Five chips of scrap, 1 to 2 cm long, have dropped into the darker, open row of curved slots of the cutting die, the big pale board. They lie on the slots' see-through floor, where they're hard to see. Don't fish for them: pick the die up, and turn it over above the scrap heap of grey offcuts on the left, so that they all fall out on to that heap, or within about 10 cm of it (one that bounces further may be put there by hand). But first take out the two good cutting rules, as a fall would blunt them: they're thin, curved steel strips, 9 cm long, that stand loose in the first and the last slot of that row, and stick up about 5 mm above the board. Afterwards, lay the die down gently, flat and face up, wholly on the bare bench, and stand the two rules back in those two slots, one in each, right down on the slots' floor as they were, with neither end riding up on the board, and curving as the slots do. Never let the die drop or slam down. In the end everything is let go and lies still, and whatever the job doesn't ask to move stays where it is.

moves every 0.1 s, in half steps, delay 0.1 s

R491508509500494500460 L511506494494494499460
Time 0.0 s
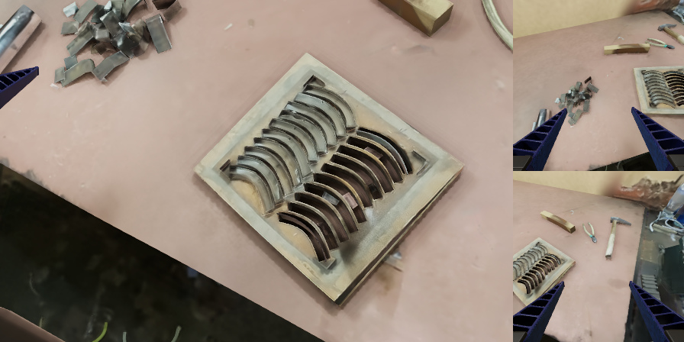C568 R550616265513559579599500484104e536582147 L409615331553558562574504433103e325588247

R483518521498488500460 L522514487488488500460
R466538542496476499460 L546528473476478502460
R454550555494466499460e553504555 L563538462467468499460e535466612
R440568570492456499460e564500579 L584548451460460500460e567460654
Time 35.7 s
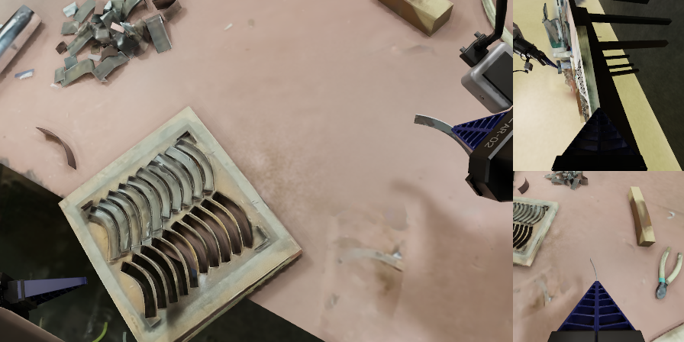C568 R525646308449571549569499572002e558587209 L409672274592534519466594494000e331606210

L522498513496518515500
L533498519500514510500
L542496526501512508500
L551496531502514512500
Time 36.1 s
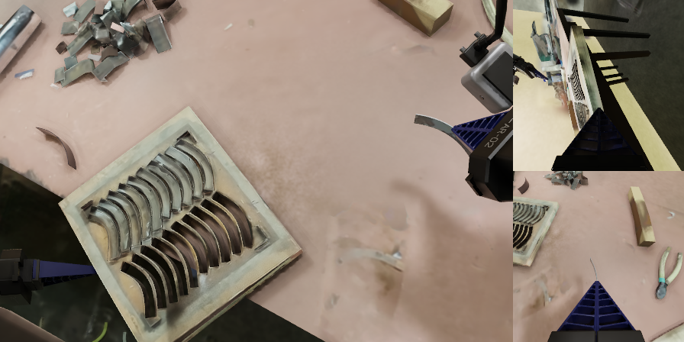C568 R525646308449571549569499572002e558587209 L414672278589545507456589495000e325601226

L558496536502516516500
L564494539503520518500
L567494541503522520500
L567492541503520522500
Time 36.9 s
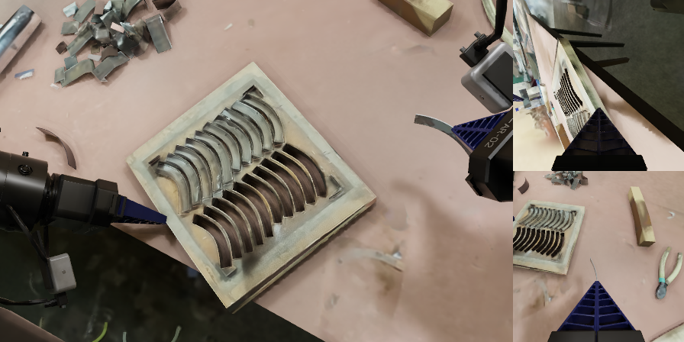C568 R525646308449571549569499572002e558587209 L438672293572568489432573508000e336586277

L550494539507504509500
L536494527505504505500
L527496520
L514496512
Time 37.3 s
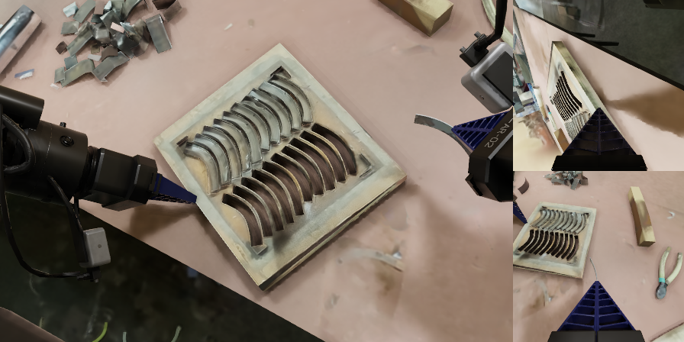C568 R525646308449571549569499572002e558587209 L446672299567573488428568512000e346583289

L507496507
L503496506
L503496506
L503496506
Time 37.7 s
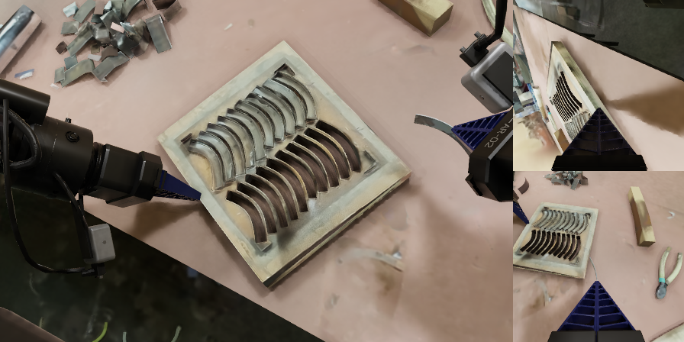C568 R525646308449571549569499572002e558587209 L447671299567573488428568512000e347582290

L503498504
L502498502
hold
hold
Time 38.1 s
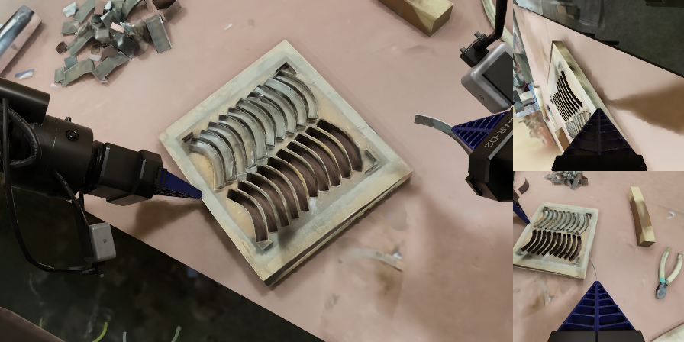C568 R525646308449571549569499572002e558587209 L448671300567573488428568512000e347582290

hold
L498492498
L495484497
L485476496504508501500
L475472496506516501500
L462470506514530500520
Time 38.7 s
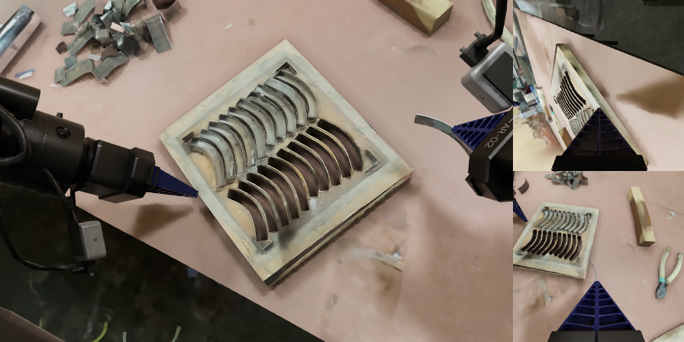C568 R525646308449571549569499572002e558587209 L446667300567573487429568517000e345582287

L450474516520542501520
R494504503 L439482527525554502515
R488506504 L436488534529562502500
R473514506500504500499 L435492538531562501500
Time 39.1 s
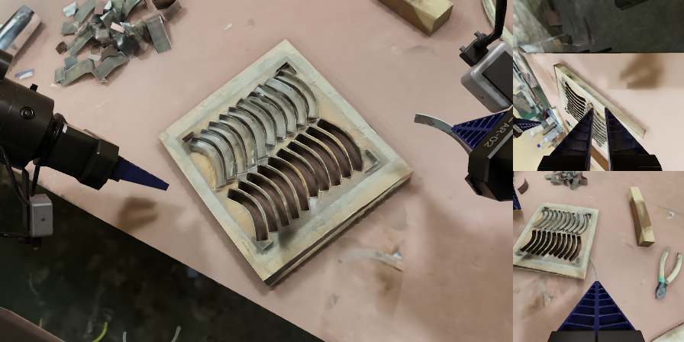C568 R524646308450571550570499572002e558587209 L435663303560577477441562552020e341582284

R461520510500508500499 L434494534531564501500
R447524512500508500499 L434494534531566501500
R441528513500508500499 L434492534531566501500
R435530514500508500499 L435492536533566501500
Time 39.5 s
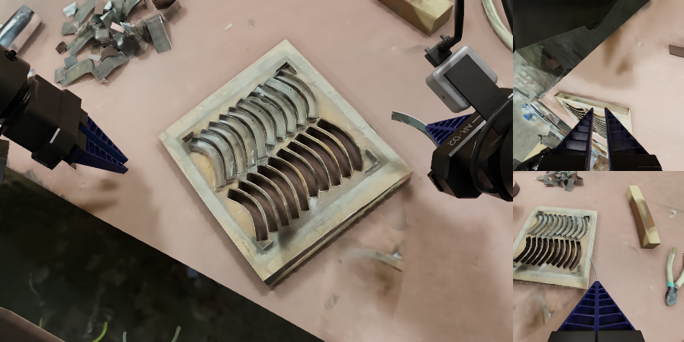C568 R517650311453571553575499567002e557586211 L421661310546583470476545586020e344582286

R435530514500510500499 L435492536533566501500
R437528511500508500499 L434492534531566501500
R441528511500506500499 L436490534531564501500
R447526512 L436492534531564501500
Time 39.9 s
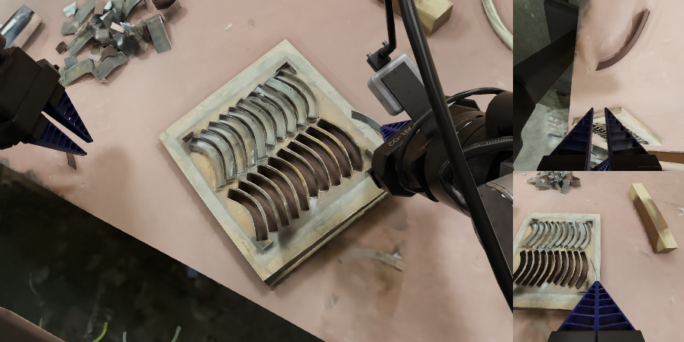C568 R505656314457570557580500560002e555585216 L408660317531591472522522595020e346581288

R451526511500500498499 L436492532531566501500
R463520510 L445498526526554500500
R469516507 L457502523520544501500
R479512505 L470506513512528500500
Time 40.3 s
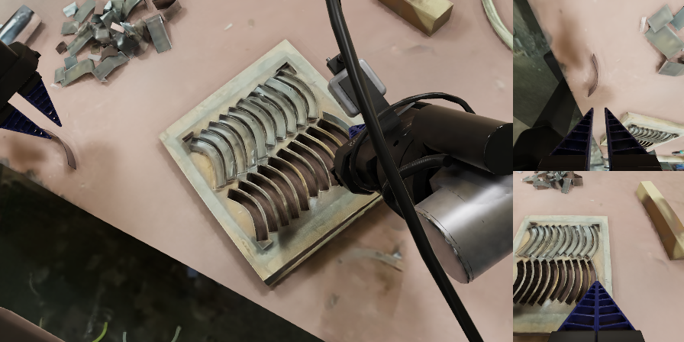C568 R497660316459571557581499559002e553584222 L396659324520596480561504579020e345580287

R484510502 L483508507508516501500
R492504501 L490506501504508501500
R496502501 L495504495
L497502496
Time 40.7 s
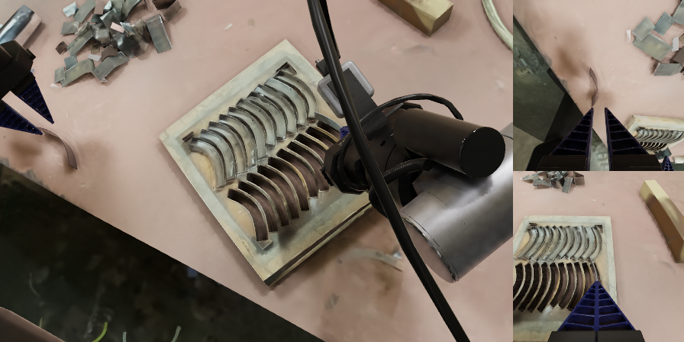C568 R495662317459571557580499559002e552584225 L393660326518597484569499572020e344580286

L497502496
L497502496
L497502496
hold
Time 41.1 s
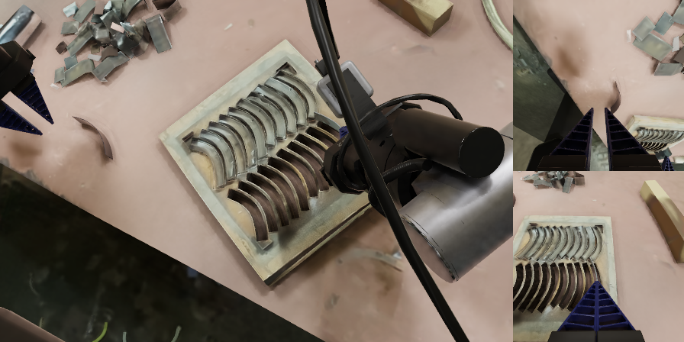C568 R495662317459571557580499560002e552584225 L393660326518597484569499572020e344580286

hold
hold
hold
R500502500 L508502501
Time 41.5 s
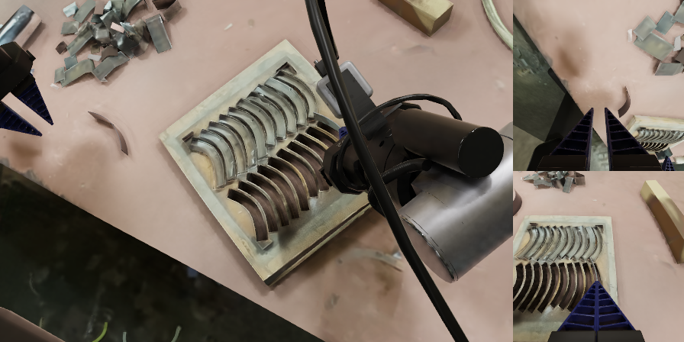C568 R494662317459571557580499560002e552584225 L393660326517597484569500572020e345580286

R502506500 L519502503
R502514500 L540502508
R502522500 L554504512500502498500
R502526498 L565508515500504500500
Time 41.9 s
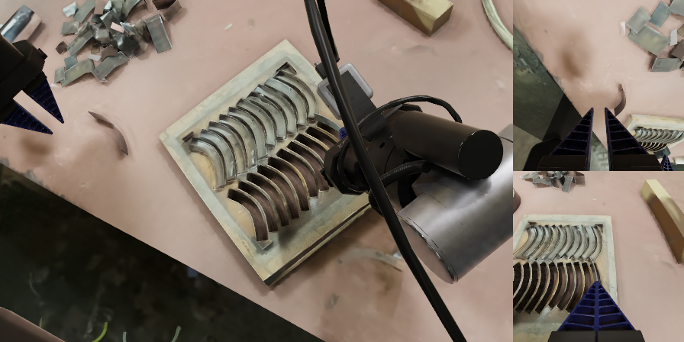C568 R495663317458571557580499560002e552585225 L398660326517597483570500572020e348580289

R502526498 L569512516500504500500
R502522498 L561518513
R502516500 L546522511
R502510500 L525526506
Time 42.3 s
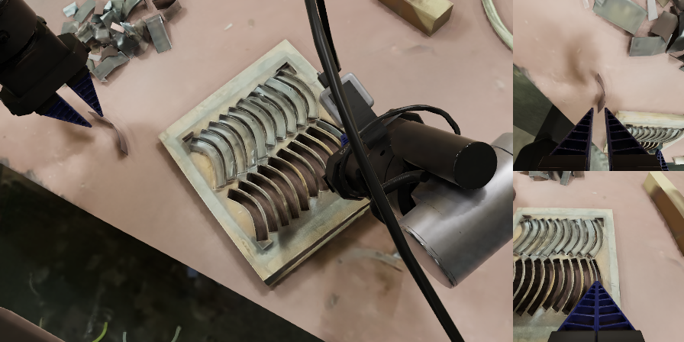C568 R495668317458571557580499560002e552586226 L411664329517597483572500570020e356579295

R500506500 L513528504
L504524501
L502516502
L502510500
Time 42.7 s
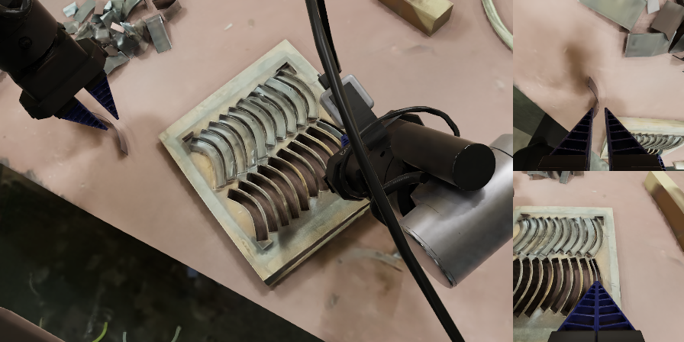C568 R495669317458571557580499560002e552587226 L413668330517597483571500570020e359580297

L502506500
L502502500500502500480
L502500500500502500480
L502500502500500500492
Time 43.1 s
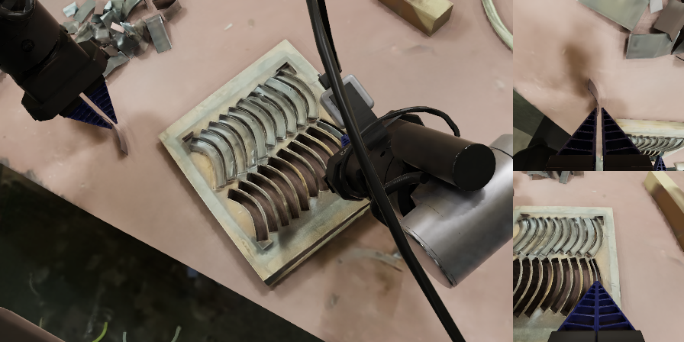C568 R495669317458571557580499560002e552587226 L413669330517597483572500570005e359580298

hold
hold
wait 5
R500500500498502500517
R500500500498502500517
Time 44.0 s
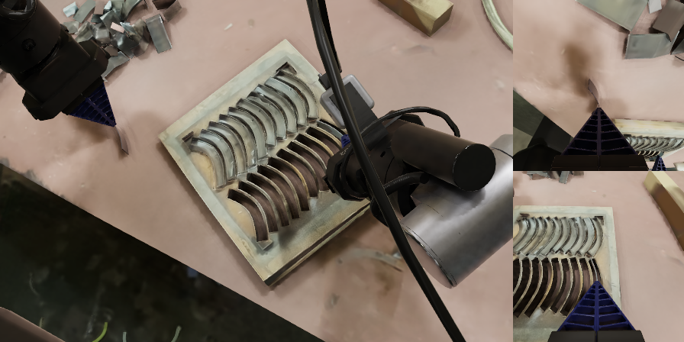C568 R495669317459571557580499559003e552587227 L413669330517597483572500570001e360580298

R500498500500500500513
R502498500
R502500500
R500500500
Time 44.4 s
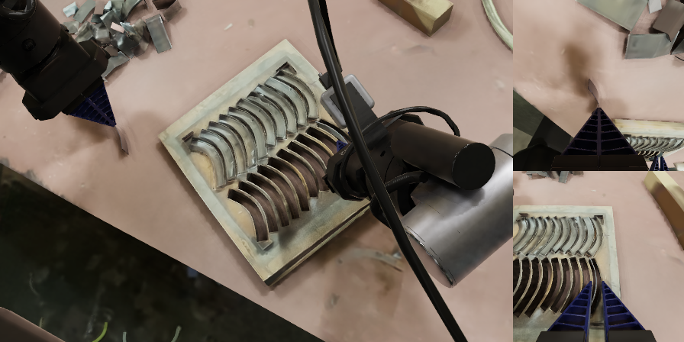C568 R495669317459571557580499559017e552587227 L413669330517597483572500570001e360580298

hold
R500492500 L500492500
R500486500 L500486500
R504474499 L504468499
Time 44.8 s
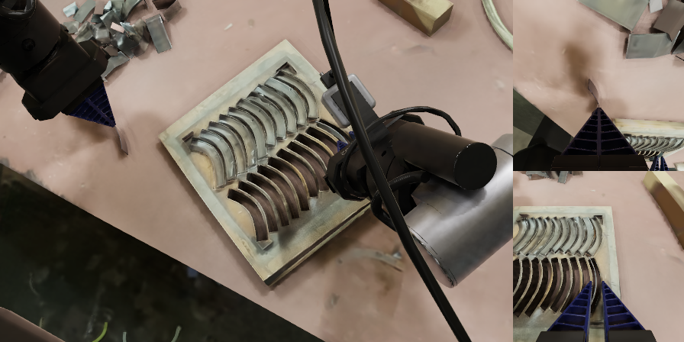C568 R495668317459571557581500559017e552587226 L413669330517597483572500570001e360580298

R510464497502498500500 L506458497
R527454492502494500500 L523456489500502500500
R539452488500492500500 L537460476
R561452487500492500500 L564474458502508500500
